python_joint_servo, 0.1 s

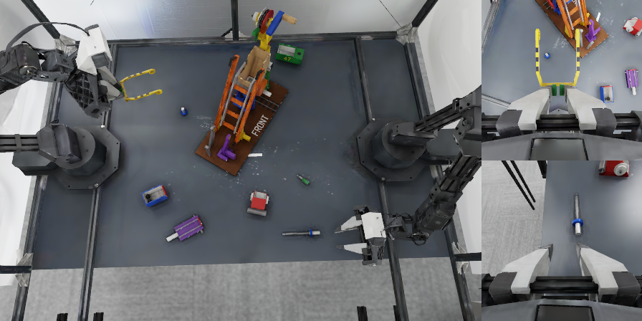R joints 80 10 51 101 -53 -30, -262 -274 56, -7 79 -61, 100 2 -9, 35. L joints 19 -50 34 3 76 -1, 68 277 299, 17 -47 -86, -94 -33 0, 18. Camera -319 -13 968, 30 1 -95, -2 -100 -1
right.servo_j([1.403, 0.171, 0.897, 1.756, -0.927, -0.527])
right.gripper.move(0.035)
left.servo_j([0.333, -0.870, 0.594, 0.050, 1.323, -0.022])
left.gripper.move(0.018)

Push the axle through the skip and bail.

right.servo_j([1.403, 0.190, 0.916, 1.771, -0.972, -0.547])
right.gripper.move(0.036)
left.gripper.move(0.000)
